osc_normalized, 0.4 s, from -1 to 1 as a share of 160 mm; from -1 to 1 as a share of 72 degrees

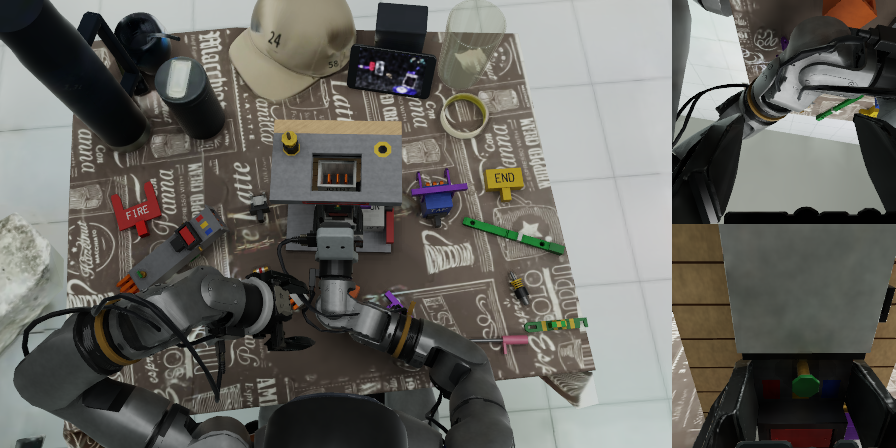R 362 15 123, 100 -2 -3, -2 -100 1, 44. L 169 54 209, -2 -57 -82, 98 14 -13, 61. Camera 103 1 873, 27 2 -96, 1 -100 -2

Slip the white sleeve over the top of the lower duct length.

[0.007, -0.003, -0.009, 0.000, 0.000, 0.000, 1.00, 0.000, 0.000, 0.000, 0.000, 0.000, 0.000, -0.49]
